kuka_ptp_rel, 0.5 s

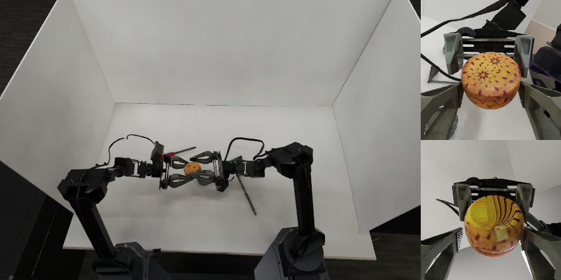R joints 20 33 36 -65 -89 -142, 315 40 213, 7 98 16, -94 1 34, 68. L joints -4 22 37 97 -81 -52, 304 53 192, -8 -98 -19, -94 1 35, 62. Camera -104 -4 1067, 52 -3 -85, -9 -100 -2

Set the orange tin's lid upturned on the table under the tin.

R: PTP_REL {A1 0.53, A2 -1.40, A3 -0.15, A4 0.53, A5 0.58, A6 1.44}
R: GRIP(42.5)
L: PTP_REL {A1 -0.22, A2 1.27, A3 0.23, A4 -0.33, A5 0.30, A6 1.46}
L: GRIP(45.0)
